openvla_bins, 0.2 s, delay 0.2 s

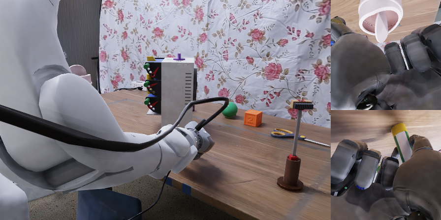R 40 110 881, -33 56 76, -86 15 -48, 24, tips -57 -151 229, -55 -184 229, -25 -142 131, -7 -151 124, 12 -154 121. L -489 -212 1275, 43 89 16, 43 -36 82, 93, tips -67 113 226, -69 224 224, -20 145 129, -1 149 124, 18 154 119. Camera 394, 0 -96 -28

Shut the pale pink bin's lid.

128 128 128 128 128 128 0 128 128 128 128 128 128 128 128 128 128 128 128 128 128 128 133 140 125 128 127 128 255 128 128 128 128 128 128 128 128 128 128 128 128 128 128 128
